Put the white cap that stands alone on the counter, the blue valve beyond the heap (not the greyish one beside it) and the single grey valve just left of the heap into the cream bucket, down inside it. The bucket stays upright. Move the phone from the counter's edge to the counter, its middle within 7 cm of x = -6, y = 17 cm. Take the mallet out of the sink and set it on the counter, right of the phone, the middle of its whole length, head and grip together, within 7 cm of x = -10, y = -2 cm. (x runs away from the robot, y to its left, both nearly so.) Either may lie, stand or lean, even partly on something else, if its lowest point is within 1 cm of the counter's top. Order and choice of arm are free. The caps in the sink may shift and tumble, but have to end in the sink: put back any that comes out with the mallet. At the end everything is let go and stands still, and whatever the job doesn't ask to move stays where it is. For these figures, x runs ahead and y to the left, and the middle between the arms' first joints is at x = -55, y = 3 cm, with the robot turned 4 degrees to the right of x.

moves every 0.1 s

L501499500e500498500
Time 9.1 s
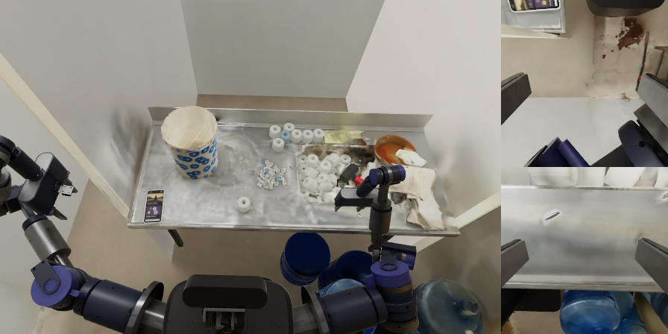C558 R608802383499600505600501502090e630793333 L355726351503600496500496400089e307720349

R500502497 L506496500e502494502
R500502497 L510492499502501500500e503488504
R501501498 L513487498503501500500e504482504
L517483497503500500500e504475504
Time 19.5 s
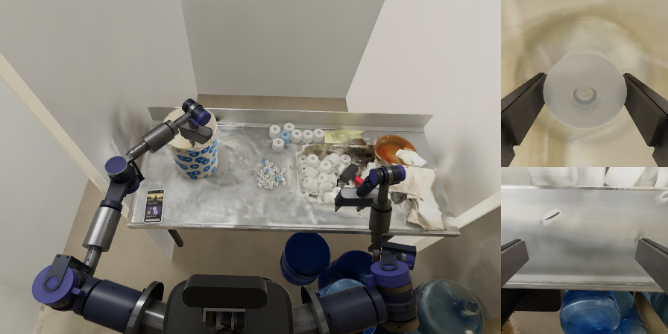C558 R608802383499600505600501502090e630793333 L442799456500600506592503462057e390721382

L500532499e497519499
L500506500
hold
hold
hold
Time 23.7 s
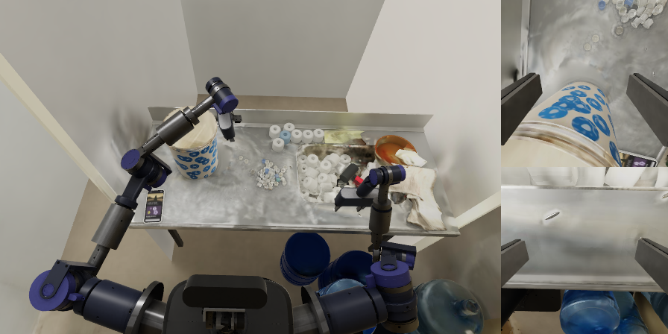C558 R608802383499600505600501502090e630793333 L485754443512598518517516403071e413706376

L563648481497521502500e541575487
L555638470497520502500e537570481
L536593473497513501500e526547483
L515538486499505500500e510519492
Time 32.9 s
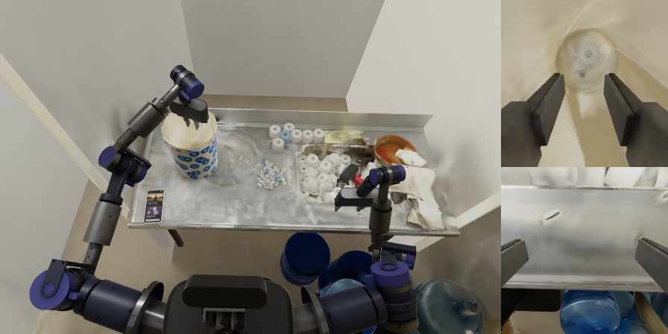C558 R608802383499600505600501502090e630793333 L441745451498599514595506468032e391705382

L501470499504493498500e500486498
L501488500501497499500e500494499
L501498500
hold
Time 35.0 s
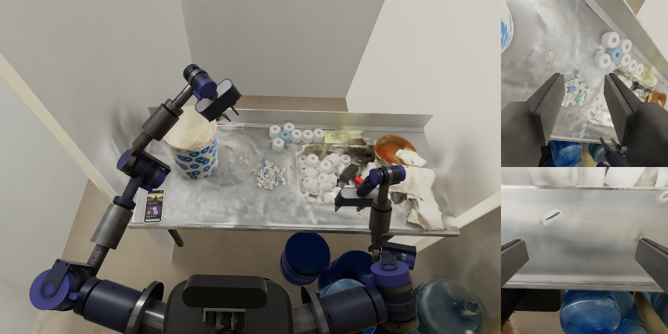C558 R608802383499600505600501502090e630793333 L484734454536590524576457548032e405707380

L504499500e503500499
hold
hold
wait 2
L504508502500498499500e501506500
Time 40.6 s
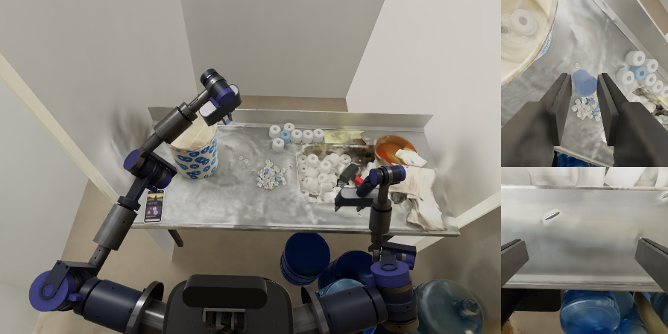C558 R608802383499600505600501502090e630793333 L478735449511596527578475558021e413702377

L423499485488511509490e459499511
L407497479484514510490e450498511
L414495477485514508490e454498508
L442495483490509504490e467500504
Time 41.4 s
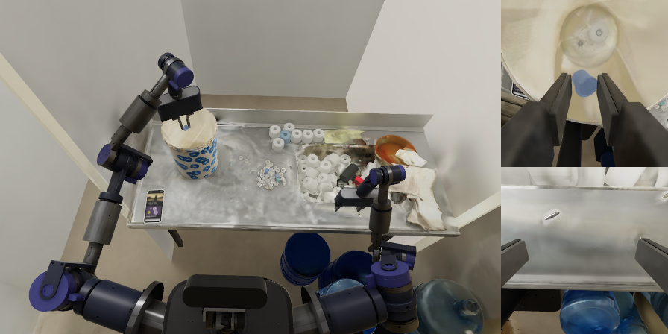C558 R608802383499600505600501502090e630793333 L437733439500600503591499542021e391703382

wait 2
L501515504499501501490e502507501
L505555511498503502490e502528502
L508603515497505503490e501554503
L506636510495507504490e499571499
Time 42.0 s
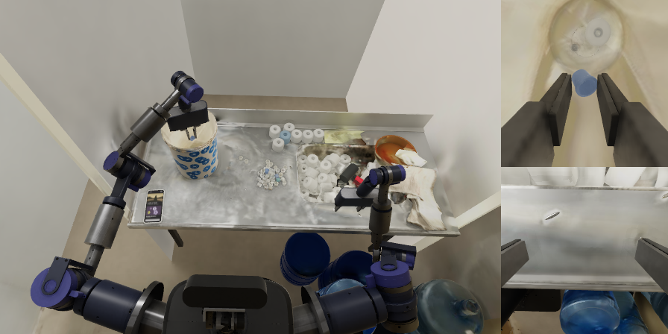C558 R608802383499600505600501502090e630793333 L441763443497600499593503536020e391716382

L502644500495508504490e499574494
L499626491496508503490e497565491
L498582488497505502490e498542492
L498533493e500516496
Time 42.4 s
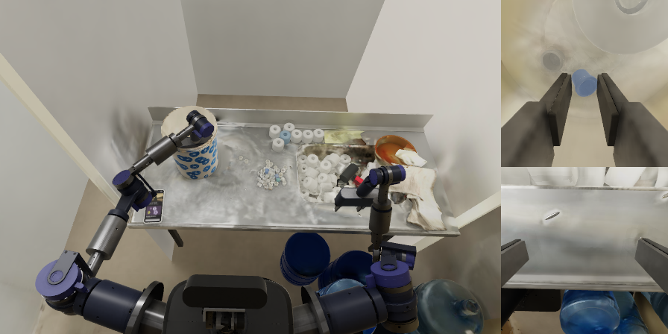C558 R608802383499600505600501502090e630793333 L440805441493600495596508528021e390739379

L500507499
hold
hold
hold
L500500500500501500540
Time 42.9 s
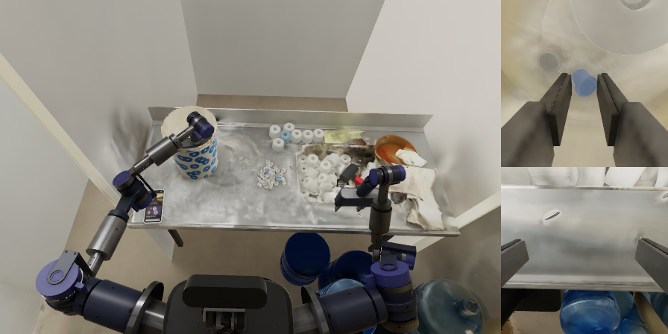C558 R608802383499600505600501502090e630793333 L440806441493600495596508527028e390739379

L500500500500500500540
L500500500500500500540
L500500500500500500532
L500500500500500500519
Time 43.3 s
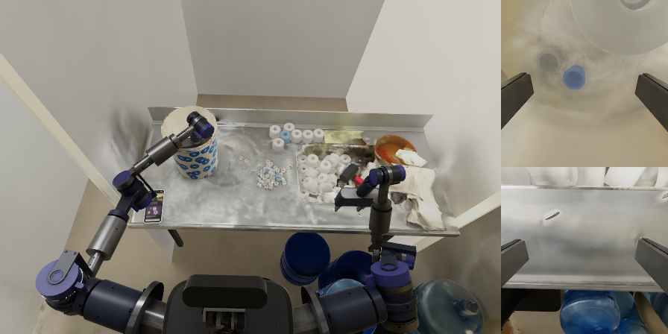C558 R608802383499600505600501502090e630793333 L440806441493600495596508527087e390739379

hold
hold
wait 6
L500483504501500500500e501494501
L500440512505500499500e503480505
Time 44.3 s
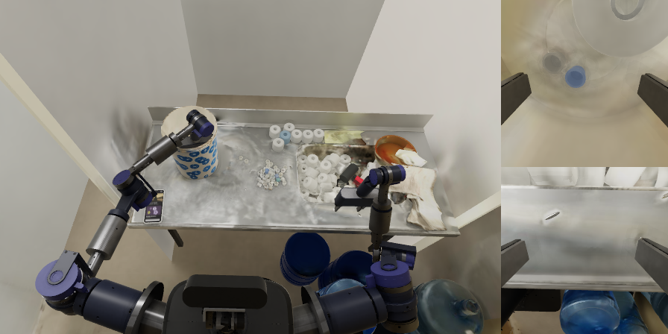C558 R608802383499600505600501502090e630793333 L440800442493600497596508527089e391736380

L497392518510499498500e503464507
L490363515512497498500e505454508
L483360505512495497500e506452506
L481382496511495496500e504459503
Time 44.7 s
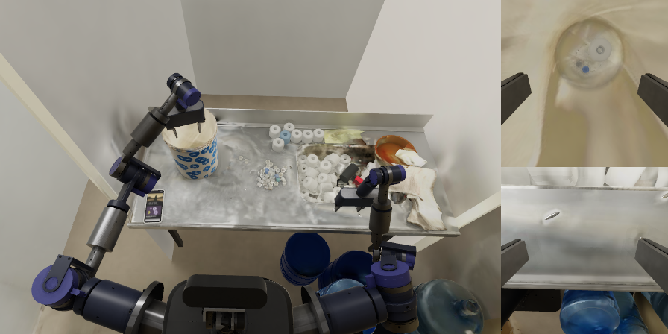C558 R608802383499600505600501502090e630793333 L436753447495599510595501532089e393721382

L485426494507496497500e502474501
L494472496502498498500e501489500
L499495499
hold
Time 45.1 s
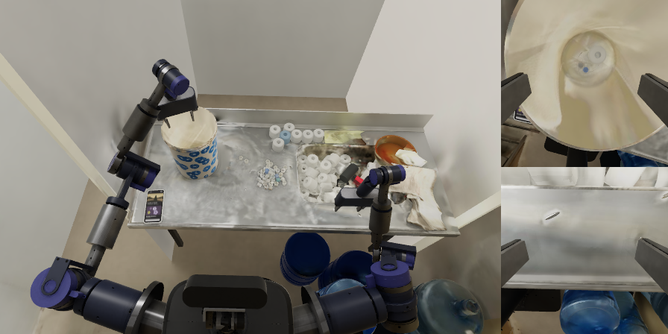C558 R608802383499600505600501502090e630793333 L432734445498599517594496535089e393715382

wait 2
L504500497501502501500e503503500
L515501489502506501500e509510499
L528504477502510501500e517519497
L537505467503513501500e525527495
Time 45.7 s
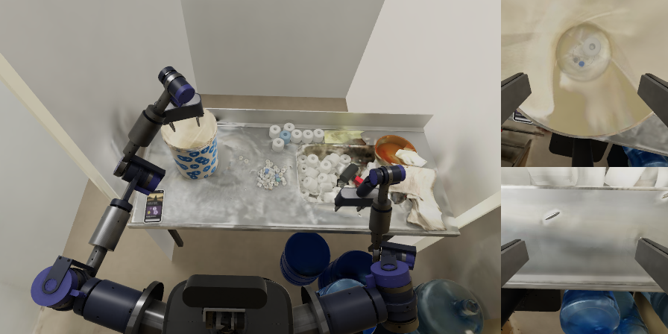C558 R608802383499600505600501502090e630793333 L440735438499598519597496525089e398721381

L540505459505515500500e530534492
L538505453506516498500e532539488
L533506451505514495500e533541485
L525506451504511493500e532539482
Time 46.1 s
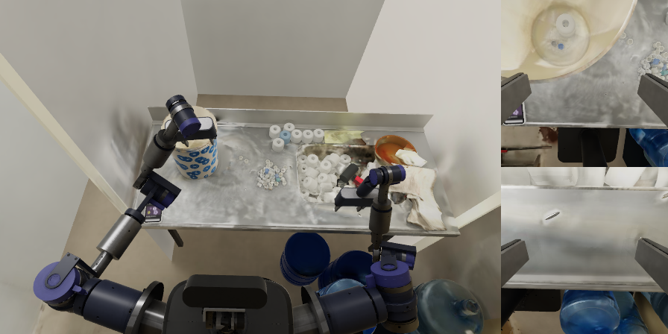C558 R608802383499600505600501502090e630793333 L454737419508596527599491504089e411736376

L517506455504509493500e530536481
L510506462503507493500e525530481
L505506470501504493500e519523485
L502504482500502496500e511514490
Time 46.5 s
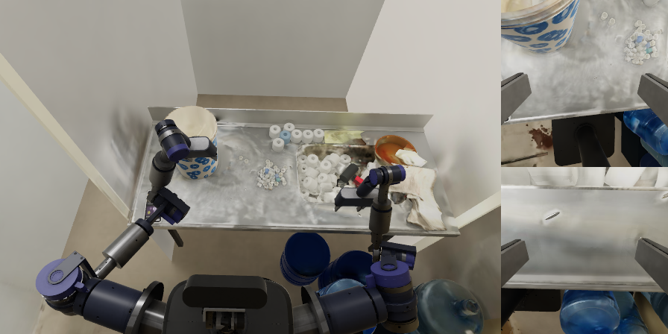C558 R608802383499600505600501502090e630793333 L458738404519594529598481495089e420747370

L501502493e504505496
hold
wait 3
L494508501499500500500e495507500
L477529503496499500500e480524498
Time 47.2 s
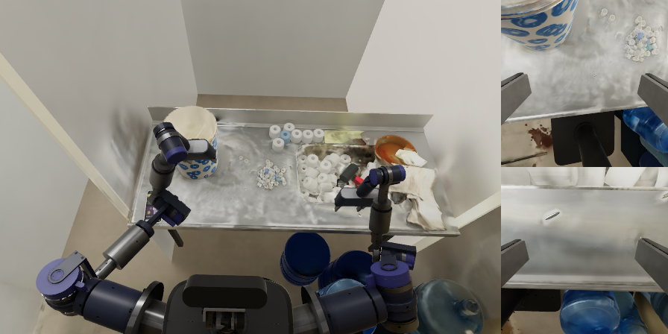C558 R608802383499600505600501502090e630793333 L456742404520594528598481495089e418752368

L454555503493497501500e460545494
L433576497491495503500e442560486
L419587486490495506500e430567475
L412588475489496507500e424565465
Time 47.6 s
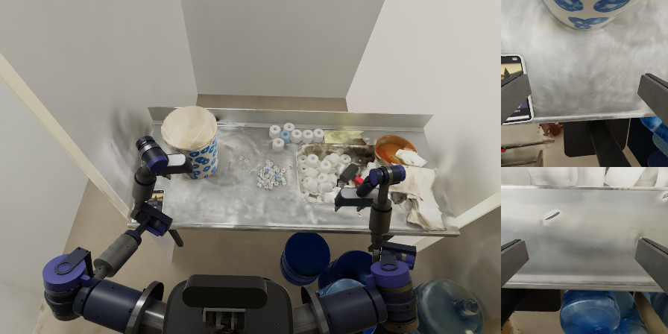C558 R608802383499600505600501502090e630793333 L427773401513598517599486503089e395774362

L412580465490496508500e423557457
L421565460491497509500e430544455
L438546464493499508500e445529461
L462526476496499505500e466516474
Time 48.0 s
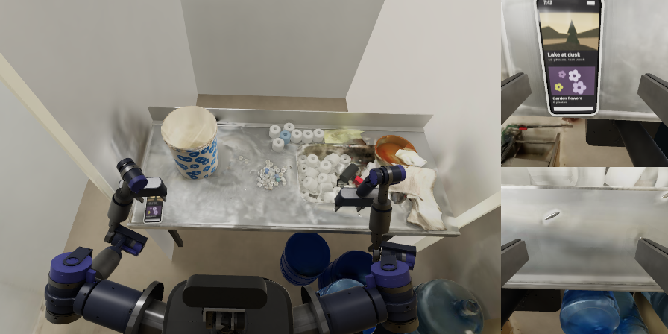C558 R608802383499600505600501502090e630793333 L398796387501600506600498507089e370790347

L485510490e486506489
L497502498
hold
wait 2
L501511501498501500500e499504494
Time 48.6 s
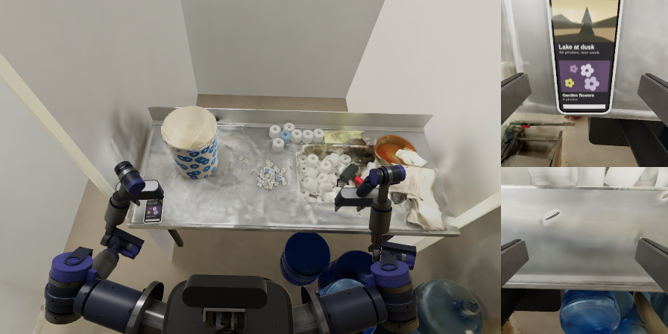C558 R608802383499600505600501502090e630793333 L396798385501600505600499507089e366792344

L504531503495501500500e499511485
L504536502495501501500e500512483
L501519500e500507490
L500504500
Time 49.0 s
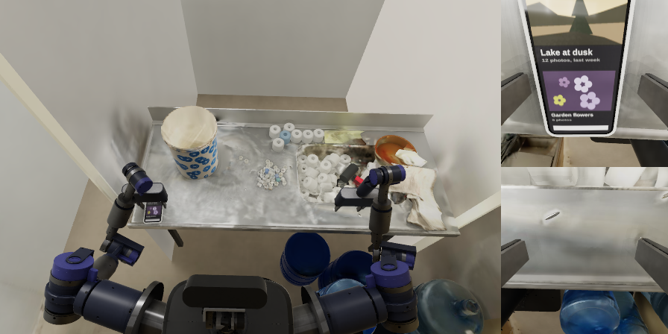C558 R608802383499600505600501502090e630793333 L397808386500600500600500506089e366795339

hold
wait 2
L498500500e501501500
L496500499499499500500e502501499
L495500499e502501500
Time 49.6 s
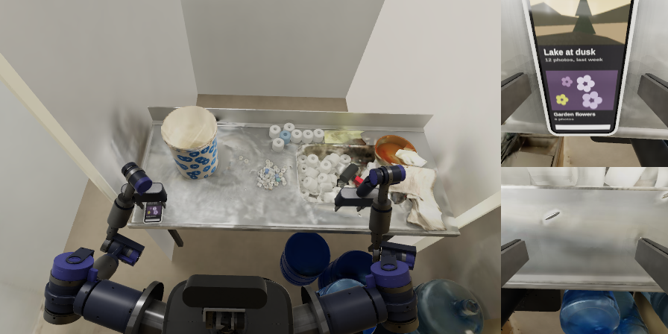C558 R608802383499600505600501502090e630793333 L396808386500600500600500506089e366795339

L497500500e501500500
hold
hold
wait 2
L500504500e498501497
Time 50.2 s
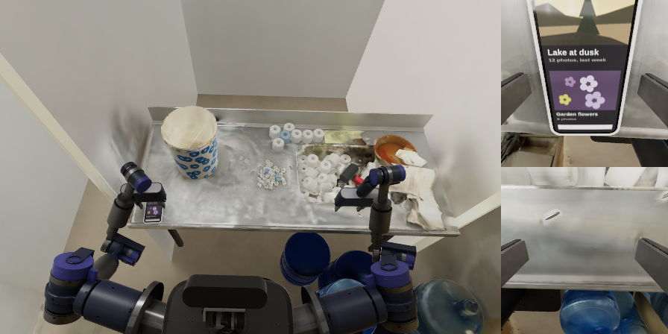C558 R608802383499600505600501502090e630793333 L396808386500600499600500506089e366796339

L499512501501499501500e495504492
L498513501e494505491
L498507500e497502495
hold
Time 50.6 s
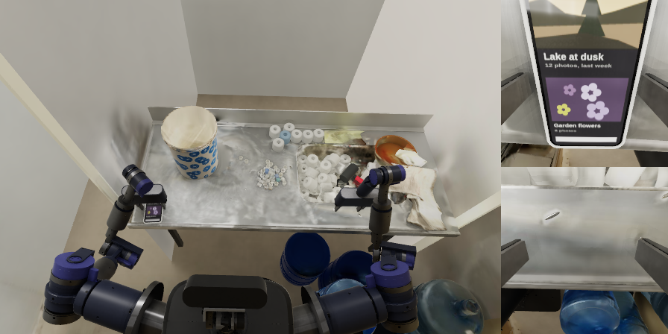C558 R608802383499600505600501502090e630793333 L395812386499600500600501507089e365797337

hold
hold
hold
L500500500500500500484
L500500500500500500484
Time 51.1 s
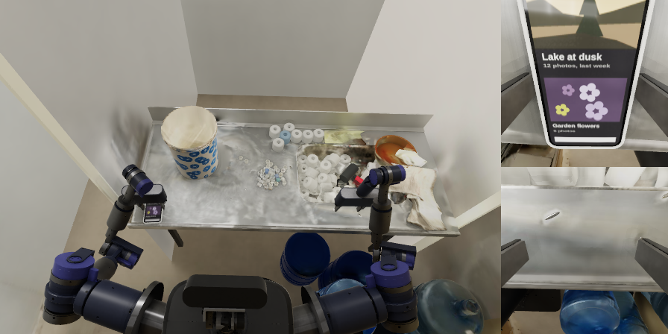C558 R608802383499600505600501502090e630793333 L395812386499600500600501507081e365797337

L500500501500500500493
L500500500500500500493
L500500500500500500493
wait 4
L524495506499500499490e521497510
L577479516499499498490e568485531
L616459519e602470542
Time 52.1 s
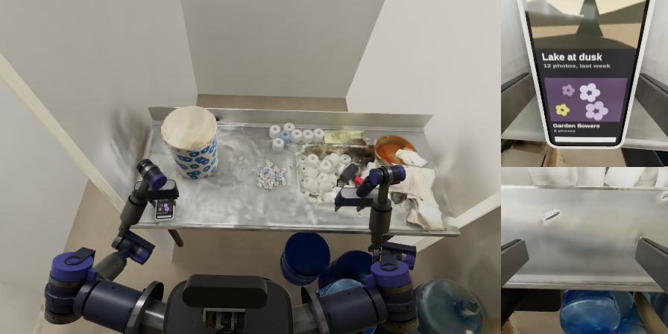C558 R608802383499600505600501502090e630793333 L408809389500600499600500510081e377795342

L598456512502501500490e586467532
L545476504e539482514
L509494500
hold
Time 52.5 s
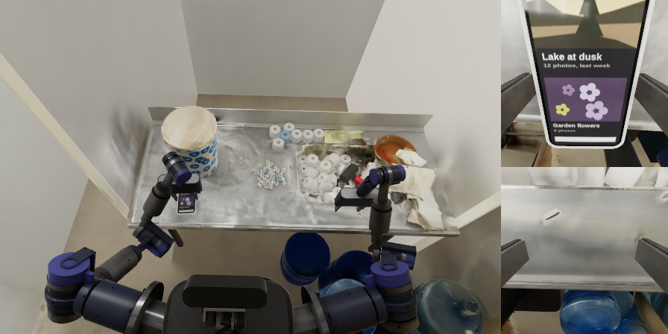C558 R608802383499600505600501502090e630793333 L434798392500600500600500508081e399787349

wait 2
L508513502499501500490e500504496
L522540504499502500490e498512486
L523547502e498515482
L511525500e499508490
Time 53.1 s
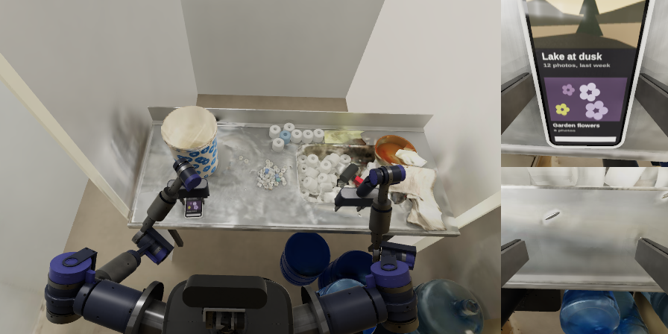C558 R608802383499600505600501502090e630793333 L439811393500600499600500507081e398790345

L502505500
L507505501
L503501500
hold
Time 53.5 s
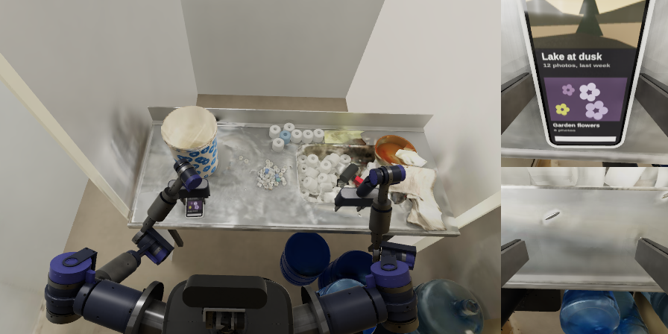C558 R608802383499600505600501502090e630793333 L440811393500600499600500506081e398791345

hold
L500501500500501500514
L500500500500501500510
hold
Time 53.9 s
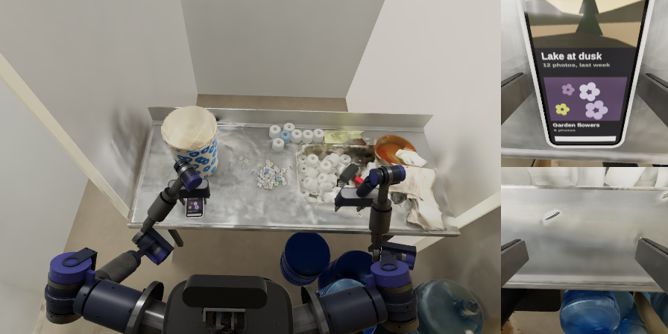C558 R608802383499600505600501502090e630793333 L440812393500600499600500506090e398791345

hold
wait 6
L498492501502500499500e497499502
L490471501504500496500e490494509
L480447499507502492500e482489518
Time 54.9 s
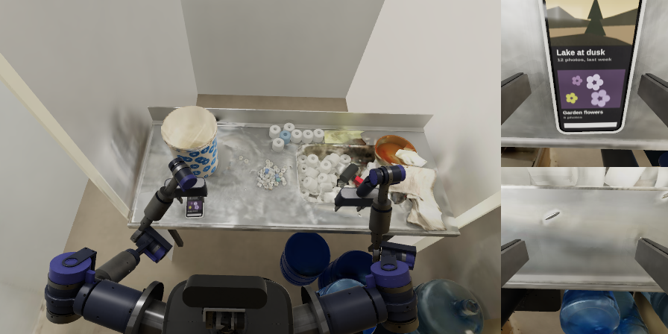C558 R608802383499600505600501502090e630793333 L439807393502600502600498506090e396790346

L472434496511503491500e477485522
L467436492513504493500e476483522
L469448490512504495500e479485518
L479468493508503497500e486490512
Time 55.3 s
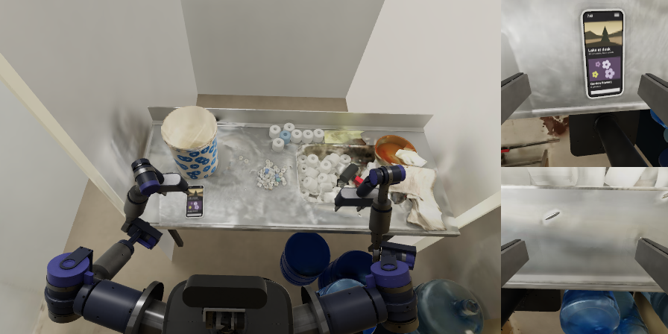C558 R608802383499600505600501502090e630793333 L425780390514597519599486498090e387783355

L491488497503501499500e494496505
L498498499
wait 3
R500500502e499500501
R501500507500499500500e498499502
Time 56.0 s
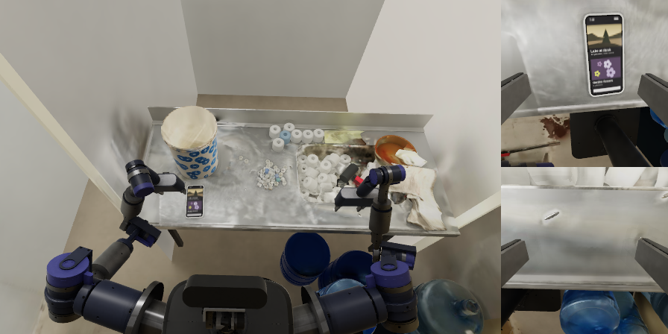C558 R608803384499600504600501502090e630792333 L424778389515597520599485497090e386782356

R502500514501497501500e497498505
R503501521502496501500e497497507
R504500528502495501500e495495510
R506500533502493501500e493493513
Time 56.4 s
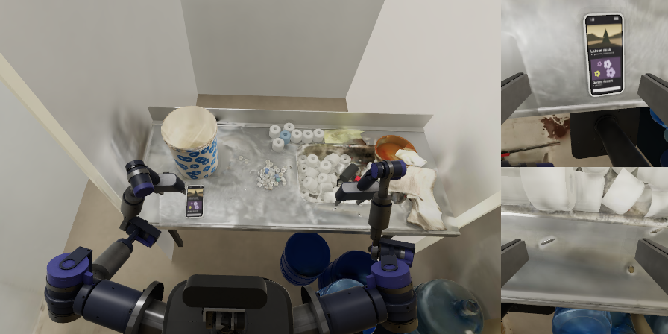C558 R610803393497600506600502510090e628791336 L424778389515597520599485497090e386782356

R508501537502492501500e492492515
R511501541503492500500e492491516
R513502543503490499500e491489517
R514503544502489499500e490488519
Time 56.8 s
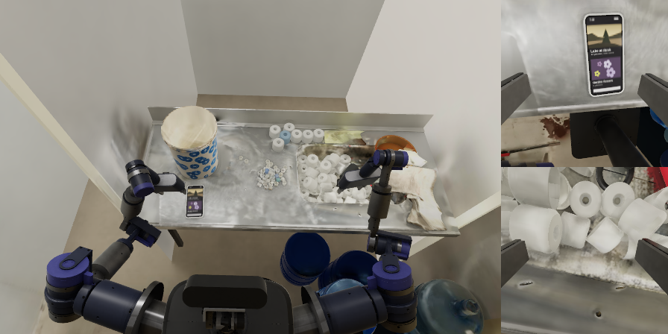C558 R615804410497600509597501524090e625787343 L424778389515597520599485497090e386782356

R515504544502488498500e489487520
R516505543502486497500e489486520
R517507541501485496500e489485520
R518508539500484496500e489483520
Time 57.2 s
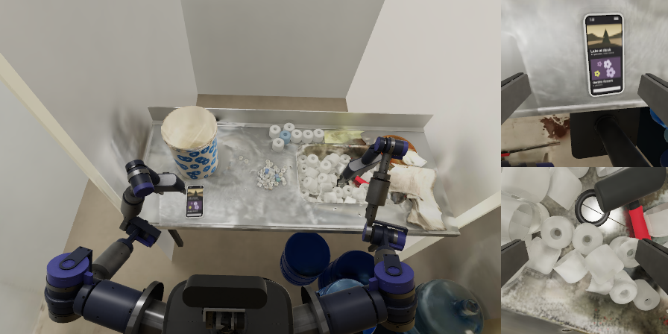C558 R623807428500599510589496545090e620781351 L424778389515597520599485497090e386782356

R518509537499483495500e490482520
R517510534499482494500e490482519
R515510531498482494500e489482517
R514510528498481494500e489481517
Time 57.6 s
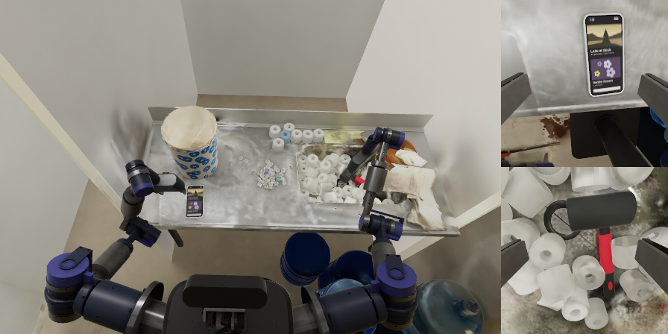C558 R630812440505600508575491566090e617775358 L424778389515597520599485497090e386782356

R512510525497480494500e490482515
R510510521496481494500e491482515
R509508519496481494500e492482513
R507507517497481495500e492484511
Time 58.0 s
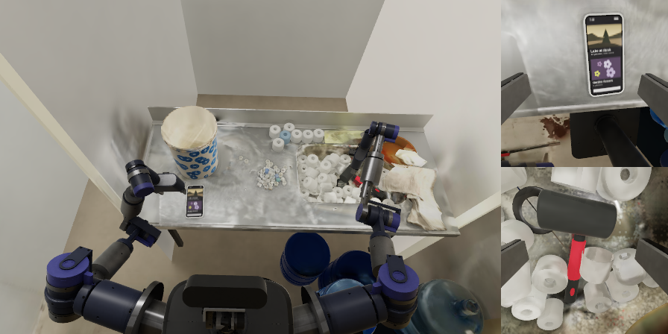C558 R635816450513599505548489587090e613766365 L424778389515597520599485497090e386782356

R505506514497483496500e493485510
R503506512496485496500e494486509
R503504510497487496500e495488508
R502502508498489497500e496491505
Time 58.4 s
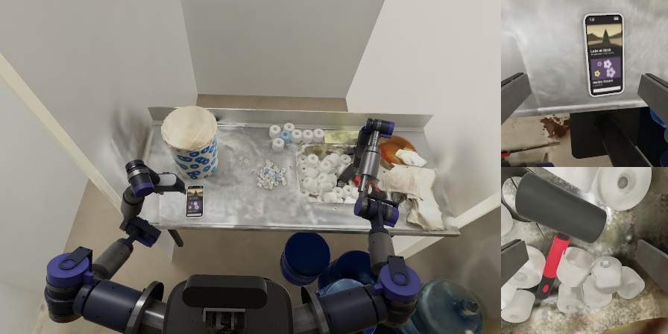C558 R637819455517598504527492596090e610761368 L424778389515597520599485497090e386782356

R501502505498492498500e497494504
R500501503499496499500e498496502
Re499499501
hold
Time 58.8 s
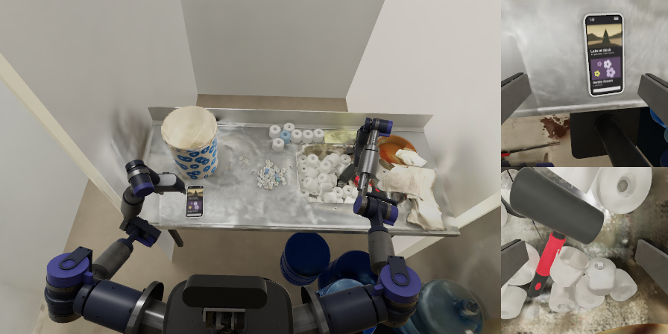C558 R637819456518598504522493597090e610760369 L424778389515597520599485497090e386782356

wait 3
R507516495499504500500e505503498
R520545485497511501500e513509493
R523548482497513502500e515509492
R513526488498507501500e509506495
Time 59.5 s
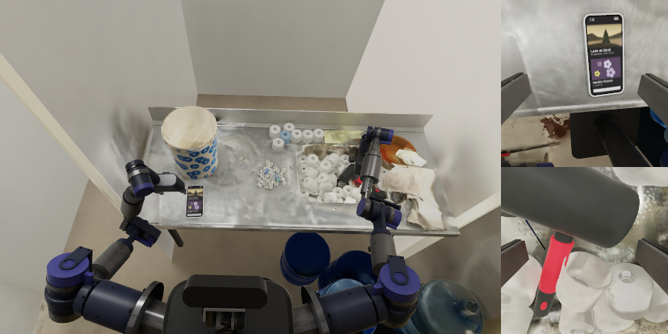C558 R643834451517599498534496594090e614762367 L424778389515597520599485497090e386782356

R503506497
hold
hold
hold
R501502499501503500500e500503498
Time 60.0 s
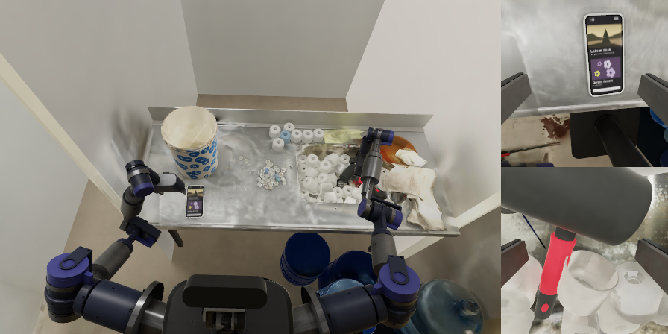C558 R643834450517599498535496594090e614763366 L424778389515597520599485497090e386782356

R501507496502510500500e500506496
R501512492502518499500e499509495
R502515489502521499500e498510494
R502513490502519499500e499510494
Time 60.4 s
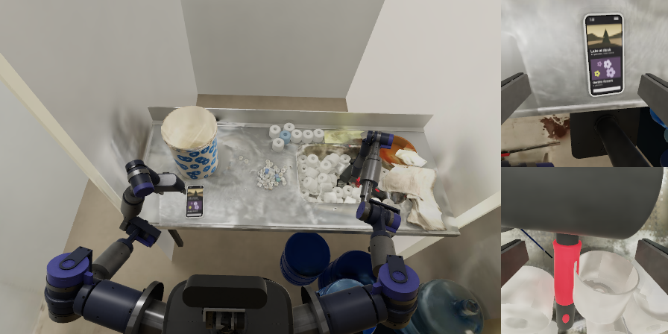C558 R644838448517599498558492581089e614766365 L424778389515597520599485497090e386782356

R501510492501513500500e499506496
R500504496500505500500e500502498
hold
hold
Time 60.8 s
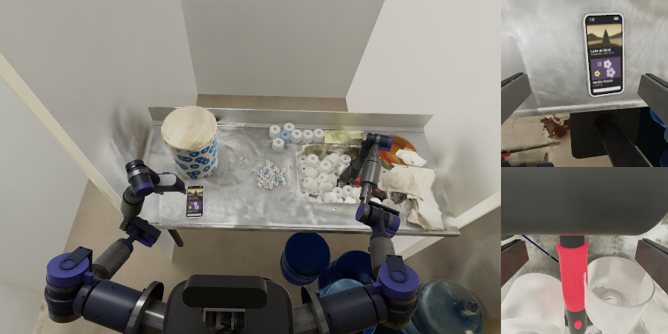C558 R644840447517599497564492576090e614767364 L424778389515597520599485497090e386782356

hold
hold
R500501500500500500460
R499501500500500500460
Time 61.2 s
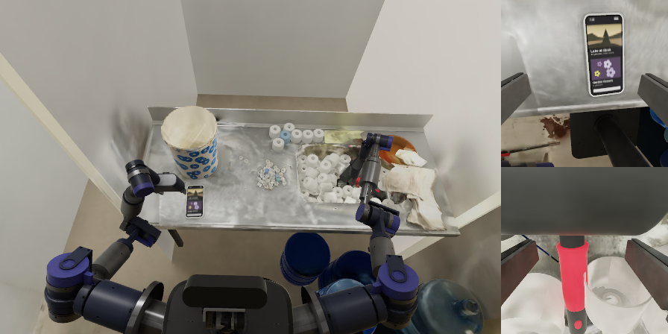C558 R644840447517599497564492576063e613767364 L424778389515597520599485497090e386782356

R498501499500500500460
R498502499500500500460
R498502499500500500460
R498501500500500500476
